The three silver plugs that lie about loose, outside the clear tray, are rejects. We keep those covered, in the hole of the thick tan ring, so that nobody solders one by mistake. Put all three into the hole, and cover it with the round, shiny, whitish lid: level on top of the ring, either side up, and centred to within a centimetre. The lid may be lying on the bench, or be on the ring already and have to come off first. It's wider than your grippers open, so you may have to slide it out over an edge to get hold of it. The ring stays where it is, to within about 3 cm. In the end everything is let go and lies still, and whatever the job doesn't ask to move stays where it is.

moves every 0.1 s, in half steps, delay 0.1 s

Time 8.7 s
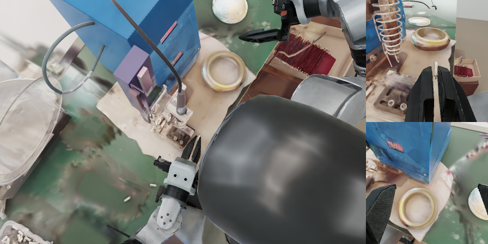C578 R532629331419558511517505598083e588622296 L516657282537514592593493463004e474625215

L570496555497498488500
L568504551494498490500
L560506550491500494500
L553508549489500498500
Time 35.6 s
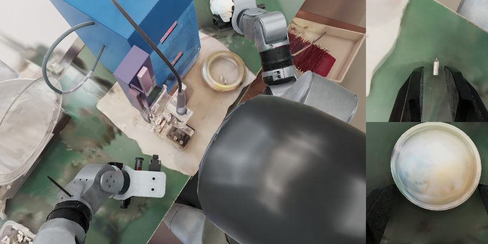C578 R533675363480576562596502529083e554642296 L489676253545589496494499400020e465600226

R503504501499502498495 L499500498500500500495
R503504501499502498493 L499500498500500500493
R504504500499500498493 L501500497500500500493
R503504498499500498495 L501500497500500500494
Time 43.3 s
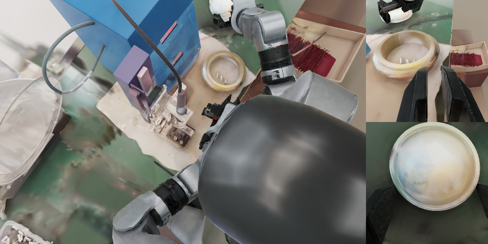C578 R533675363480576562596501529079e553642296 L534665301538533587590511457012e483633233

L490498417510520501500
L473494413507514500500
L461492413504510500500
L446490411500504500500
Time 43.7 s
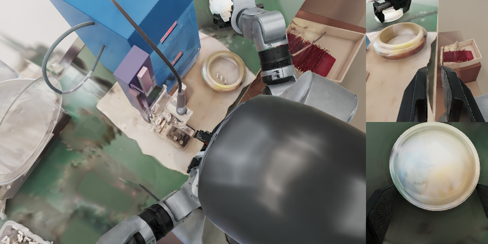C578 R533675363480576562596501529079e553642296 L529664287544529585586515451012e477629222

L434490407498502501500
L430492412498498504500
L435494420496496505500
L449494435495496503500
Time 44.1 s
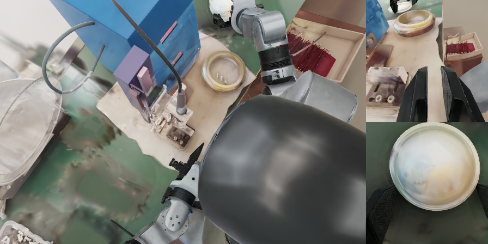C578 R533675363480576562596501529079e553642296 L515663273541532585586517452012e472621210

L455498444493496504500
L476500466
L490504480
L498506489
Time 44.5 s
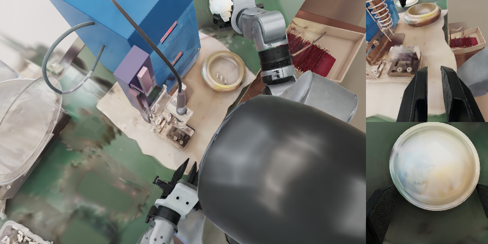C578 R533675363480576562596501529079e553642296 L510662267540533586586518453012e472615204

L496508490
L496508490
L496508490
L497506492
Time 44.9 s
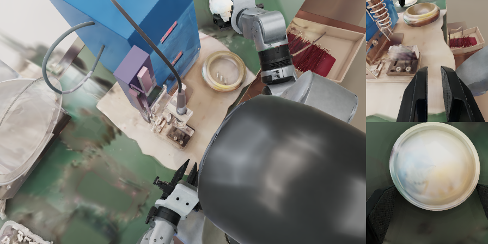C578 R533675363480576562596501529079e553642296 L510662266539534585586518453012e472615204

L497504495
L499502498
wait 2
R501488502
R501474502
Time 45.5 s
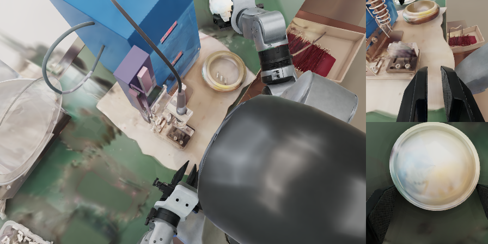C578 R533675363480576562596501529079e554642296 L510663266539535585586518453012e472615204

R504468491503490501500
R506464484506480501500
R502456470509462504500
R494452454509450506500
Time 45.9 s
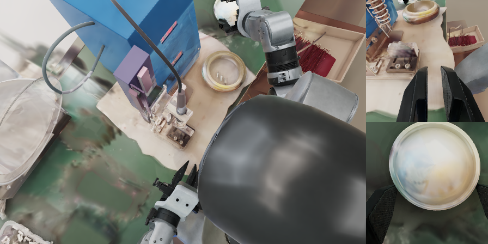C578 R537674358477579557593500537079e560641294 L510663266539535585586518453012e472615204

R488448436507442507500
R485444431510440508500
R480446425510438508500
R479454419509438511500
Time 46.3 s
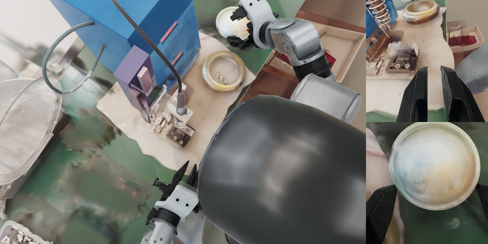C578 R539669343460579546576501565079e575637288 L510663266539535585586518453012e472615204

R472462416509440511500
R472474411505442508500
R467476422510448508500
R467480429510452508500
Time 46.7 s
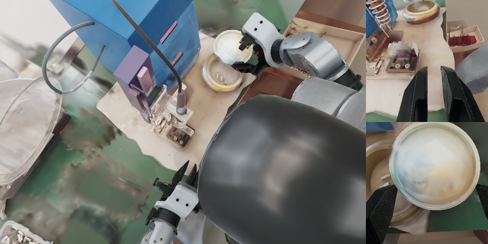C578 R537666327445578529552504585078e586629281 L510663266539535585586518453012e472615204

R471488450510464508500e529464486
R479496466509472506500e522470493
R484504489508486505500
R490512504505496504500
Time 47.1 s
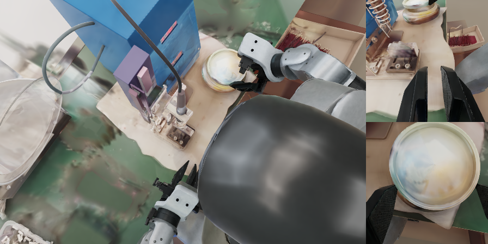C578 R533667319439576521537504593078e590625278 L510663266539535585586518453012e472615204

R498508511507500500500
R500500512506500501500
R502498506
R502498506
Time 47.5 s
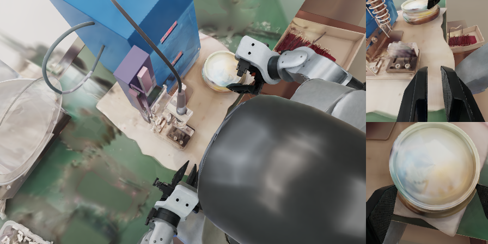C578 R533668319438576522537503593078e590625278 L510663266539535585586518453012e472615204

R504498507
R504498507
R503498505
R503498505
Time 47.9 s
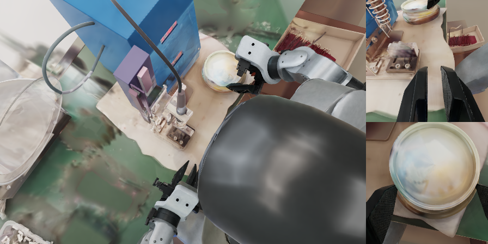C578 R533668319438575522536503593078e590625278 L510663266539535585586518453012e472615204

R503498505
R503498505
hold
hold
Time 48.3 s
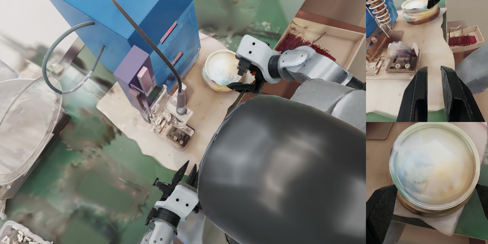C578 R533668320438576522537503593078e590625278 L510663266539535585586518453012e472615204

hold
hold
R499498498503498501514
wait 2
R494498499
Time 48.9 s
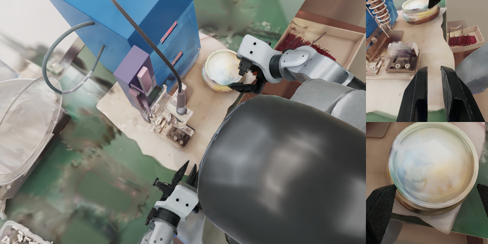C578 R534668320439576523537501593081e590624278 L510663266539535585586518453012e472615204

R494500499
R496500498
hold
R500502500
R504502500
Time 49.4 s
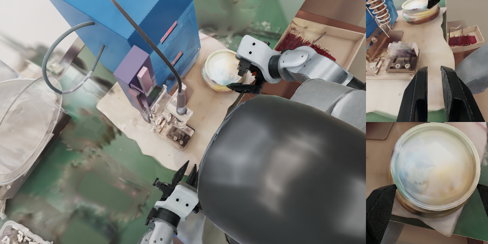C578 R533668320438575523536501593081e591624278 L510663266539535585586518453012e472615204

R506502498
R517494494
R527486490
R533462488
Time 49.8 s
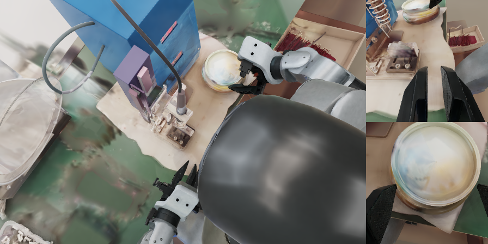C578 R536668319439576523536501593081e592622276 L510663266539535585586518453012e472615204

R530440491
R527432490
R527434490
R516458495e515462490
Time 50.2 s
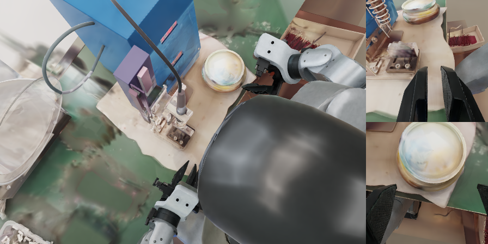C578 R542658317439576523536501593081e595616272 L510663266539535585586518453012e472615204

R506478498e509476499
R498492501
R502496503
R502498503
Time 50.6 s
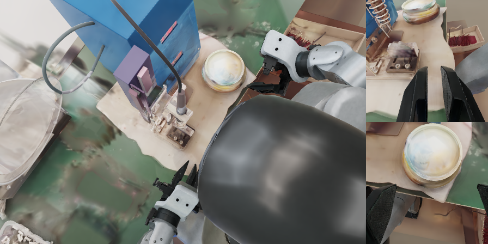C578 R542655316438575523535501593081e596612271 L510663266539535585586518453012e472615204

hold
hold
hold
hold
